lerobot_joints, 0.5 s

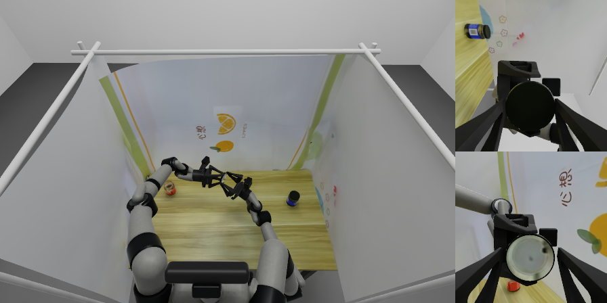R joints 12 26 -12 -116 33 -12 -45, 475 -22 269, 45 81 37, 88 -47 -3, 63. L joints -59 20 -59 -46 98 69 -64, 480 -7 267, -8 -100 -1, 3 -1 100, 56. Camera -109 -44 1189, 63 1 -78, 2 -100 0
{"right_j1.pos": 11.7, "right_j2.pos": 26.1, "right_j3.pos": -11.7, "right_j4.pos": -116.0, "right_j5.pos": 32.8, "right_j6.pos": -12.2, "right_j7.pos": -45.2, "right_grip.pos": 70, "left_j1.pos": -59.5, "left_j2.pos": 20.0, "left_j3.pos": -59.5, "left_j4.pos": -45.6, "left_j5.pos": 98.0, "left_j6.pos": 69.3, "left_j7.pos": -64.1, "left_grip.pos": 62}

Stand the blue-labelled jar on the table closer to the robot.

{"right_j1.pos": 16.9, "right_j2.pos": 32.8, "right_j3.pos": -4.7, "right_j4.pos": -121.3, "right_j5.pos": 38.0, "right_j6.pos": -11.2, "right_j7.pos": -45.5, "right_grip.pos": 87, "left_j1.pos": -60.4, "left_j2.pos": 19.7, "left_j3.pos": -52.7, "left_j4.pos": -40.8, "left_j5.pos": 76.6, "left_j6.pos": 71.7, "left_j7.pos": -74.6, "left_grip.pos": 56}
